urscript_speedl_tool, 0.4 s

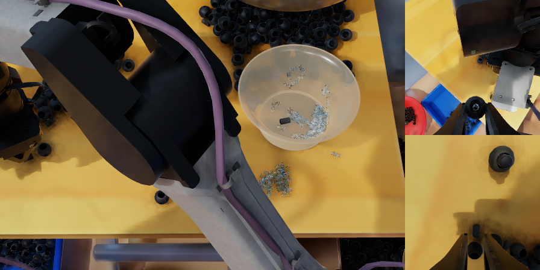R -224 721 399, 1 100 0, -45 1 89, 13. L -359 557 387, 60 62 51, 66 -1 -76, 16. Camera 755, 0 87 50, 100 0 0

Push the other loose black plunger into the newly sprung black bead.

speedl(in_tool([0.013, 0.004, 0.020, -0.01, 0.00, 0.00]), a=5) # right
rq_move(215) # right
speedl(in_tool([0.000, 0.000, 0.000, 0.00, 0.00, 0.00]), a=5) # left
rq_move(255) # left
